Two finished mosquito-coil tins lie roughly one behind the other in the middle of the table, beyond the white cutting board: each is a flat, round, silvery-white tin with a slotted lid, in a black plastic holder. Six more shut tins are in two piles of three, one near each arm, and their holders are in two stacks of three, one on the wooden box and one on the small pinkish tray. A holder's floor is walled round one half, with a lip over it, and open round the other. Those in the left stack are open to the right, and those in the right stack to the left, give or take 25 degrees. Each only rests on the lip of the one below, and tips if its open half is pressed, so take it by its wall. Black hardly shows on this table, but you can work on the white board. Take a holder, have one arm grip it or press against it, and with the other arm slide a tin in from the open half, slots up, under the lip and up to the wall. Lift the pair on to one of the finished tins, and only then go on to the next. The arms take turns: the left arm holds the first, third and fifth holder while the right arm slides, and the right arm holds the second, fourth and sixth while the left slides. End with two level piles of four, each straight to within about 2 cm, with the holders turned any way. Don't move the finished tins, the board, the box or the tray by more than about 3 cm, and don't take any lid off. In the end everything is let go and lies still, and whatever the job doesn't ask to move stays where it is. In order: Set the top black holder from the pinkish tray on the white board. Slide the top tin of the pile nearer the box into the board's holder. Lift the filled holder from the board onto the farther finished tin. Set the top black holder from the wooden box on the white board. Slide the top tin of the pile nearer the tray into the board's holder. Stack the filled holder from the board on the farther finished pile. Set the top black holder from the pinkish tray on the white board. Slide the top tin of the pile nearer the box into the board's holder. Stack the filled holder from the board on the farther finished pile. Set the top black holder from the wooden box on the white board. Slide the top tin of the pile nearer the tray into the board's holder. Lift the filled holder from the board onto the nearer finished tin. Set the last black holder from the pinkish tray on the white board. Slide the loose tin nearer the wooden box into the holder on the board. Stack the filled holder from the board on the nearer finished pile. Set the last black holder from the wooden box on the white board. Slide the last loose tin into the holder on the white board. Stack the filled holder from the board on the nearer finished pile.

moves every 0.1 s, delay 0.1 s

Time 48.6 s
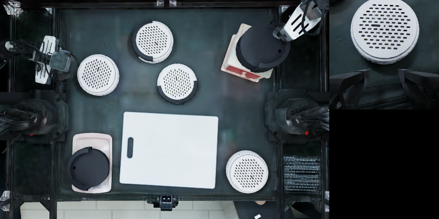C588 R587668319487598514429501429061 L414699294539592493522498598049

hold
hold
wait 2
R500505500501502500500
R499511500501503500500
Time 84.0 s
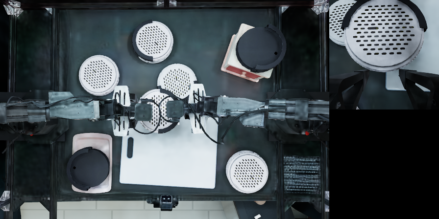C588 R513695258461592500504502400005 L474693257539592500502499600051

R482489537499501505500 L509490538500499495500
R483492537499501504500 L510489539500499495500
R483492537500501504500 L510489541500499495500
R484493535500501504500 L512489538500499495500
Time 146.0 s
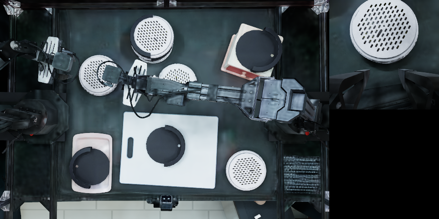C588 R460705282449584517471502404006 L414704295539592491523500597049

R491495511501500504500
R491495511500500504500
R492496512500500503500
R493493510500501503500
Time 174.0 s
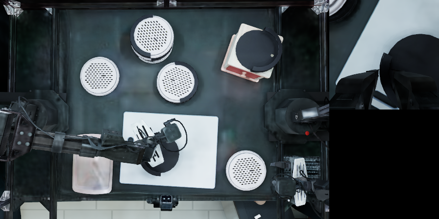C588 R595708198460592501500501400050 L488702233515598511454497589017

R500500502 L534491506499499496490
R500501503 L528495505499499496490
L527498504499500496490
L526499503499500496490
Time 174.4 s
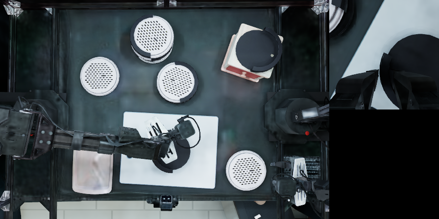C588 R595708199460592501500501400050 L497704235515598510454497589017

L523497504499500496490
L522495503499500496490
L519493502499500496490
L517492502499500495490
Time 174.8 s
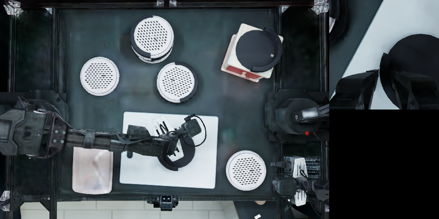C588 R595708199460592501500501400050 L502708236514598510454497589017

L516491502499499495490
L516492502499499495490
L517492502499500495490
L515492502499500496490
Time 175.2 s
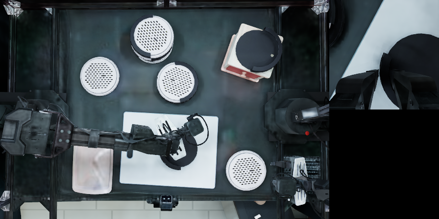C588 R595709199460592501500501400050 L504710236514598510454498589017

L513490502500500496490
L511488502500499496490
L510487502500499496490
L510487502499499496490
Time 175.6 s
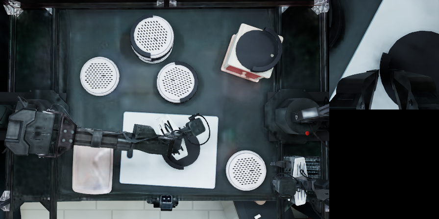C588 R595709199460592501500501400050 L505711236514598510454498589016

L510487501499500496490
L508489501500499496490
L505491500500500497490
L504492499
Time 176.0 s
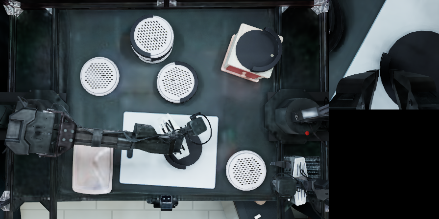C588 R595709199460592501500501400050 L507709237516598510454499589016

L503493499
L502494500
L501495500
hold
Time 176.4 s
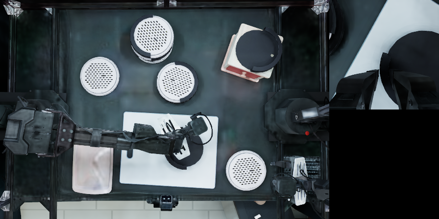C588 R595709199460592501500501400050 L508708237518598510454499589016

hold
hold
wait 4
L500506500
L500511500
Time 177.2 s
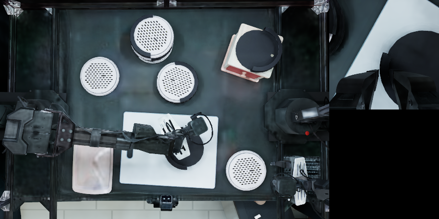C588 R595709199460592501500501400050 L508707237518598510454500589016

L499512500500500501524
L497511501500500501524
L495511501500500502519
L495510501
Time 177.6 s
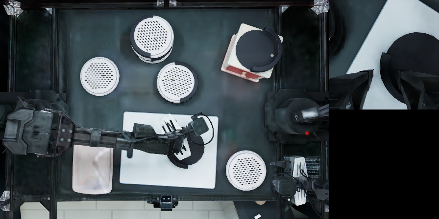C588 R595709199460592501500501400050 L509708236521597509454501589037

L494509500500500503500
L494509501500499503500
L495508500
L497502501500500502500
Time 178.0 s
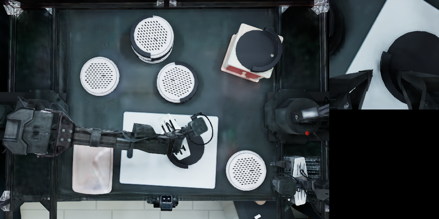C588 R595709199460592501500501400050 L509708236520598509454501589039

L499494500501501501500
L507483495502505498500
L515473489502508495500
L527474479503512491500
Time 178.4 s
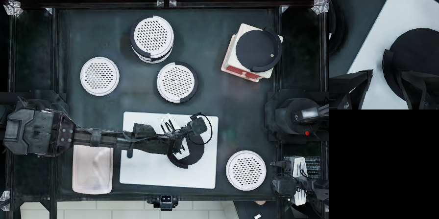C588 R595709199460592501500501400050 L508708237518598510456499590039

L533480470503515488500
L530487472503514490500
L531493473502513490468
L533495472502513491468
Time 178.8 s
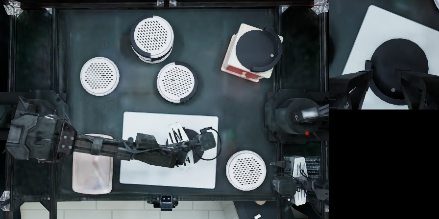C588 R595709199460592501500501400050 L517703229529595510470500595032

L536494471502514490481
L537494467502514489500
L537494466501514489500
L537493467501514489500
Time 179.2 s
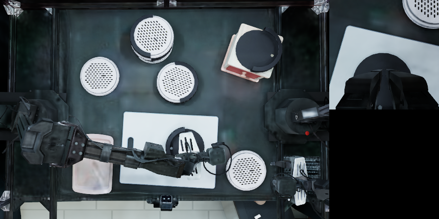C588 R595709199460592501500501400050 L528703221540591507484499599004

L536493467500514489500
L536493467499514488500
L535494467499514489500
L524492475499509492500
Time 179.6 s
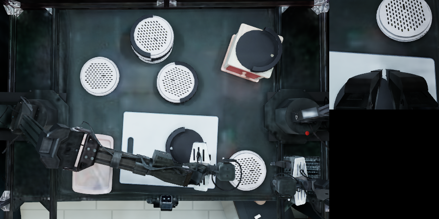C588 R595709199460592501500501400050 L539704211550587500501499600004

L520497480499507493500
L519500481499507493500
L518501481499507493500
L516500481499507494500
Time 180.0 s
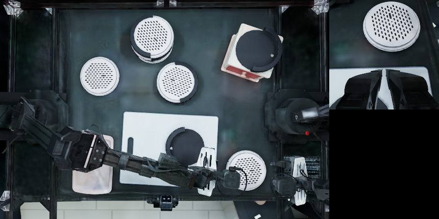C588 R595709199460592501500501400050 L545706206555584496509499600004

L514498483499506495500
L511496487499504495500
L509494488499503496500
L508494488499503496500
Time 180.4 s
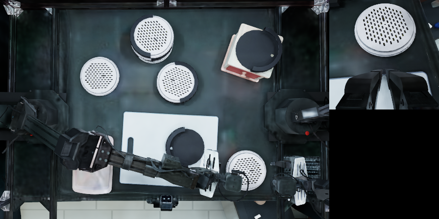C588 R595709199460592501500501400050 L548709204557582493514499599004

L508495488499504496500
L508496488499504496500
L508496489499503496500
L507493490499502496500
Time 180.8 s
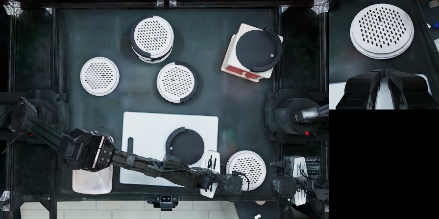C588 R595709199460592501500501400050 L550711202558581491516499599004

L505491491499502496500
L505489491499502497500
L504489492499502497500
L503490493499502498500
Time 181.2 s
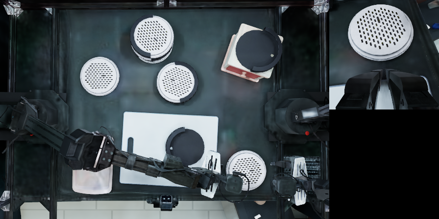C588 R595709199460592501500501400050 L551712202558581491517499599004

L503490493
L503490494
L502493496
L501496498
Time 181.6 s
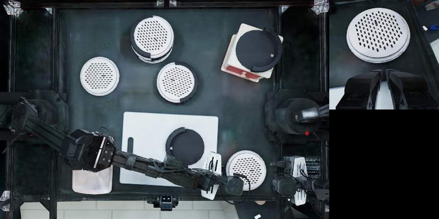C588 R595709199460592501500501400050 L551710200559580489518500598004

L501496499
hold
L500498500
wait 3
R499510500 L500512500
R499519499 L500525500
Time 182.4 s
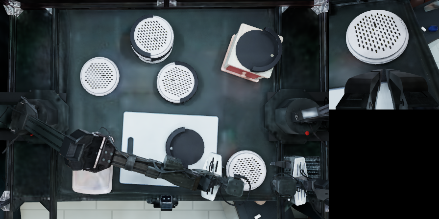C588 R595709199460592501500501400050 L552710200560579489518500598004

R499520501 L499529501
R499516502 L496530502
R499509503 L496522502
R499505503 L496516502
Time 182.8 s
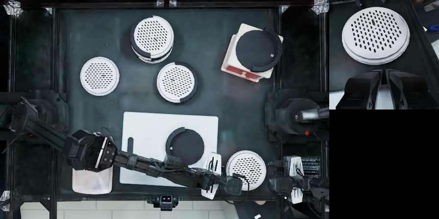C588 R595714198460592500500501400050 L553714199561578488519500598004

R498503502 L496514503
R497503503 L496514502
R492502503 L497512503
R487502503 L498510502
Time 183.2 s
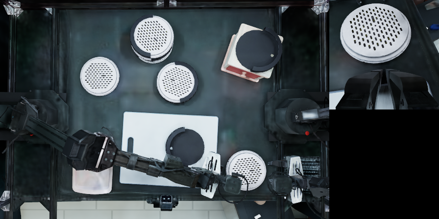C588 R595714198460592500501500400050 L552715199561578488519500598004

R482502504 L501507501
R482502503 L502508502
R485502503 L502507502
R490502503 L502504501
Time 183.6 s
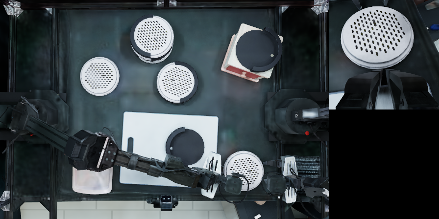C588 R591715198460592500500500400051 L553716199561579489518500598004

R489500503 L504501502
R488500504 L506500505
R487500504 L507497506
R487500505 L508497507
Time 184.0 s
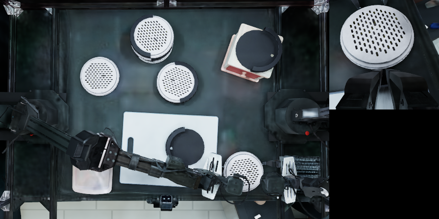C588 R591715198461592499502500400051 L553716198559580489519500598004

R486499504501503502500 L509495509
R485499505501502502500 L511494511
R486499505501503502500 L511493511500499497500
R486499506501503502500 L510494510500499497500
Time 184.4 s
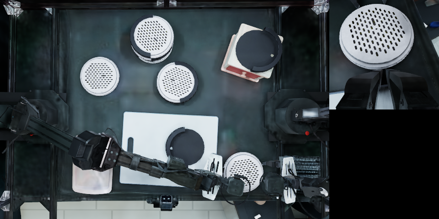C588 R590715197462592499502500400051 L553716198557581488519501598004

R486499507502503502500 L510493511501499496500
R485499506501503502500 L510493512500499496500
R486499506501502502500 L510494511500499496500
R486499506502503502500 L511492511500499496500
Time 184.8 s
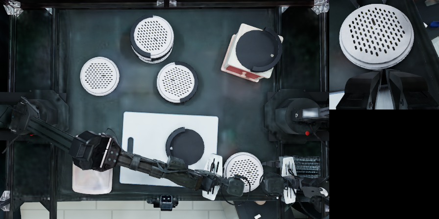C588 R590715197462592499502499400051 L553716198557581489519500598004

R485499507502503502500 L510493512500499496500
R485499507502503502500 L510493511500499497500
R486499507502503502500 L510492511500499496500
R486499507502503502500 L510493512500499496500
R481493510502503502500 L507485515500499497500
R476488511502503503500 L504476518500498497500
R465478518501503503500 L494464524501498498500
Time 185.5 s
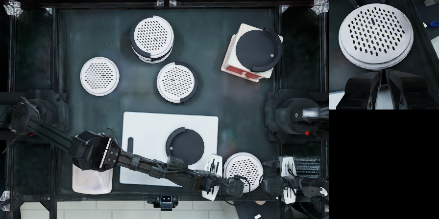C588 R590714198462593498503500400051 L552716198557581488519500598004

R458473523501503503500 L487452531501497498500
R453478528501503502500 L482454536500496497500
R453487530501503502500 L480462539500496496500
R459493527501503502500 L487466536499496495500
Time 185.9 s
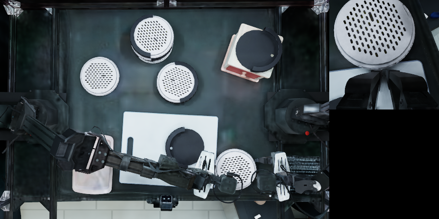C588 R579707203461592498506500400051 L541712202551585491519500598004

R460496526501503502500 L487470536499496494500
R457497527 L484472535499496494500
R460496525500502502500 L487472533499496494500
R459496524 L486472532499496495500
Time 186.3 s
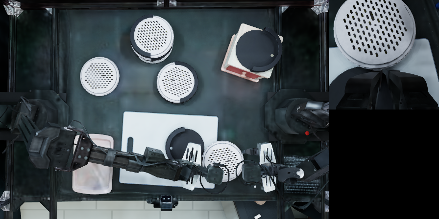C588 R568706211461592499507502400051 L530711210549587492516500599004

R459495523499502502500 L487473531499496495500
R460495520 L488476528500496495500
R469493512498502503500 L496478521500497494500
R471492508498502503500 L499480517500498494500
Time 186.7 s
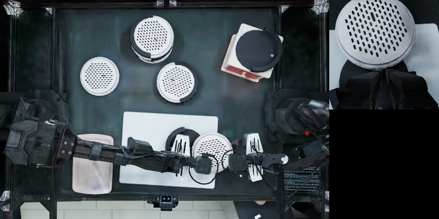C588 R559707219462593500508504400051 L521709217547588494513500599004

R471492506497501503500 L500481516499498494500
R471493507497502503500 L500482516499498494500
R473493506497502504500 L501483516499498495500
R475492504498502504500 L504482514499498495500
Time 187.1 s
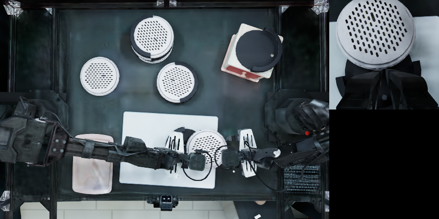C588 R554707222463593500509503400051 L516709220547588495512499599004

R478491502498502504500 L507482511499499494500
R480494501498502504500 L507485511499499494500
R479495501497502504500 L508487511499499494500
R479497502498501504500 L507489511499499495500
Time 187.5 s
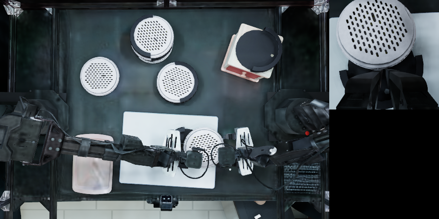C588 R552708223463593500508503400051 L514709221547588495512500599004

R478497502498501504500 L507490511500499495500
R480495501498501504500 L509488510499499495500
R482492500497501504500 L511485510499499494500
R483491499497502505500 L512484508499499494500
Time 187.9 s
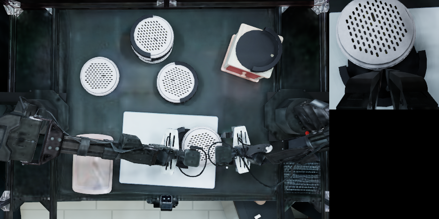C588 R551709224464593500509504400051 L513711222546589495512500599004

R484491499498502504500 L512484508500499494500
R484490498498502505500 L512484508500499495500
R484491498498501505500 L513484508499499494500
R484491498497501504500 L513483507499499494500
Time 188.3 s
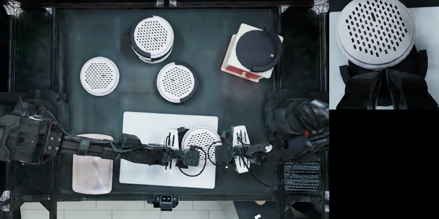C588 R550709224464593500509504400051 L512711222546589495511499599004

R484491498497501504500 L513484507499499494500
R484491498497501504500 L513484508499499494500
R484490497497502505500 L512484507499499495500
R484491497498502505500 L512484507499499495500
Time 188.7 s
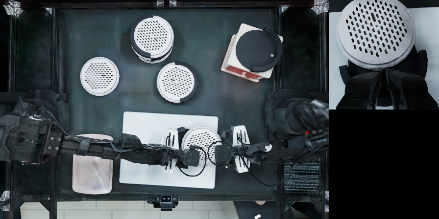C588 R550709224464593500509503400051 L512711222546589495511500599004

R484493498498502505500 L513486507499499494500
R485495497498501505500 L513488507500499494500
R489499498497501504500 L511492505500499494500
R493502499497501504500 L508496501499499494500
